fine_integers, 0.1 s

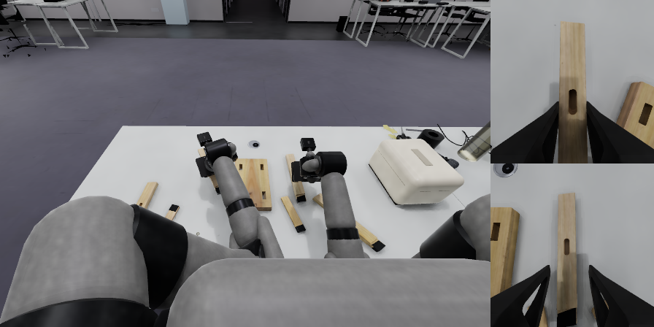R 538 -147 65, 58 1 -81, 3 -100 0, 52. L 564 187 64, 52 25 -82, 43 -90 0, 34. Base. Camera 63 61 613, 69 0 -72, 0 -100 0
53751,-14676,6497,-29853,-381,-9571,5231,56378,18663,6449,-28038,-6314,-8845,3369,0,0,0

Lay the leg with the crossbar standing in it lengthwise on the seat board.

53752,-14677,6497,-29869,-373,-9576,5297,56590,15247,7008,-28568,-5033,-9183,2028,-13,-9,-2
